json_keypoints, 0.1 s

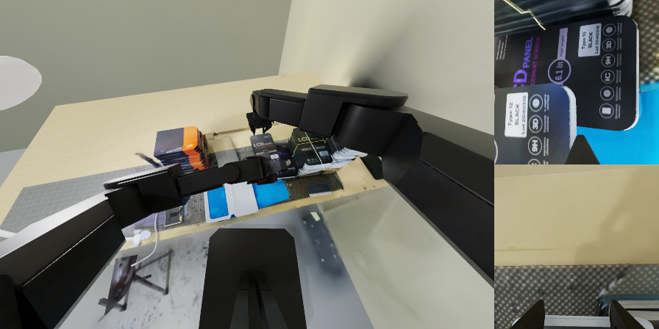R 655 -19 82, 2 0 -100, 21 -98 0, 42. L 469 -66 81, 43 -50 -75, -90 -18 -39, 0. Base. Camera 219 26 561, 49 1 -87, 1 -100 -1
{"right": {"points": [652.5, -19.3, 201.6, 648.6, 10.9, 81.5, 661.7, -49.3, 81.8]}, "left": {"points": [417.2, -6.5, 171.3, 459.8, -68.3, 77.2, 477.8, -64.7, 85.1]}, "base": [0.0, 0.0, 0.000]}

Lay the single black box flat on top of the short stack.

{"right": {"points": [652.7, -19.2, 201.7, 648.5, 11.1, 81.6, 661.8, -49.4, 81.8]}, "left": {"points": [417.0, -6.6, 171.3, 459.8, -68.3, 77.2, 477.8, -64.6, 85.1]}, "base": [-5.0, -5.0, -0.020]}
